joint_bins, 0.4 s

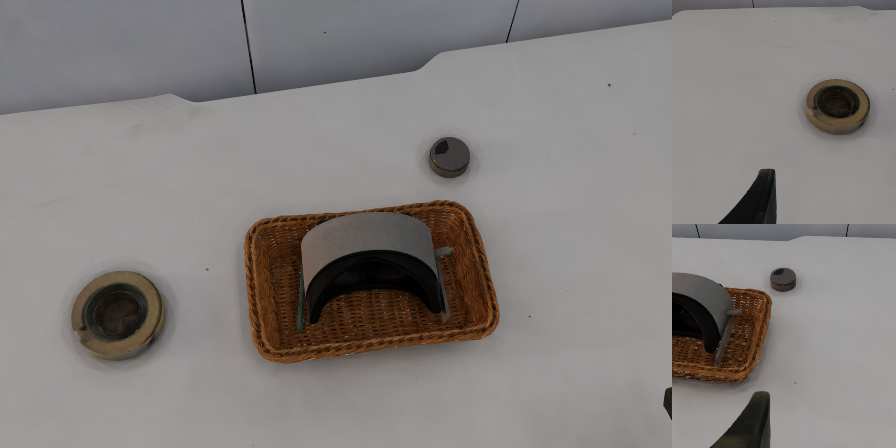R joints 4 0 -30 0 63 -1, 111 -302 296, 86 7 -50, 6 -100 -3, 100. L joints 5 1 -29 -6 62 5, 117 302 305, 86 0 -51, 0 -100 1, 100. Camera 8 62 926, 46 -10 -89, -21 -98 0

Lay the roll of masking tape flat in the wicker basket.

132 164 110 134 125 106 255 130 186 114 118 110 145 235
